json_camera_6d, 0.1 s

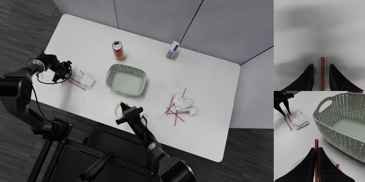R -72 74 824, -54 -64 55, 84 -41 35, 2. L -420 -93 977, 0 24 97, 54 -82 20, 21. Camera 945, 0 -22 -98
{"right": {"position": [-0.072, 0.074, 0.824], "rotation": [-0.006, -0.652, -0.758, 0.842, -0.413, 0.348], "gripper": 0.002}, "left": {"position": [-0.420, -0.093, 0.977], "rotation": [-0.841, -0.525, 0.129, 0.541, -0.816, 0.203], "gripper": 0.021}}

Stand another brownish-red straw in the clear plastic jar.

{"right": {"position": [-0.072, 0.080, 0.828], "rotation": [0.000, -0.650, -0.760, 0.836, -0.417, 0.357], "gripper": 0.024}, "left": {"position": [-0.420, -0.090, 0.982], "rotation": [-0.845, -0.518, 0.129, 0.534, -0.822, 0.197], "gripper": 0.007}}
